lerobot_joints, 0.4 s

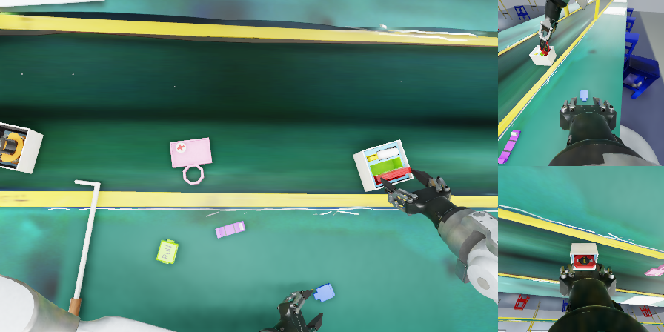R joints 3 15 -71 102 -92 26 -12, 514 -360 87, 55 16 -82, -29 96 0, 68. L joints 3 -71 87 -115 -85 21 -43, 243 -181 50, 23 -60 -76, -94 -35 0, 52. Camera 430 12 868, 13 -6 -99, 0 -100 6
{"right_j1.pos": 3.1, "right_j2.pos": 15.5, "right_j3.pos": -70.8, "right_j4.pos": 102.0, "right_j5.pos": -92.2, "right_j6.pos": 25.5, "right_j7.pos": -12.3, "right_grip.pos": 67, "left_j1.pos": 3.3, "left_j2.pos": -70.9, "left_j3.pos": 86.9, "left_j4.pos": -115.2, "left_j5.pos": -85.2, "left_j6.pos": 20.5, "left_j7.pos": -42.8, "left_grip.pos": 51}

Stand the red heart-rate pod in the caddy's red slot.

{"right_j1.pos": 2.6, "right_j2.pos": 15.8, "right_j3.pos": -71.1, "right_j4.pos": 101.4, "right_j5.pos": -92.5, "right_j6.pos": 24.9, "right_j7.pos": -12.1, "right_grip.pos": 27, "left_j1.pos": 3.3, "left_j2.pos": -70.9, "left_j3.pos": 86.9, "left_j4.pos": -115.2, "left_j5.pos": -85.2, "left_j6.pos": 20.5, "left_j7.pos": -42.8, "left_grip.pos": 50}
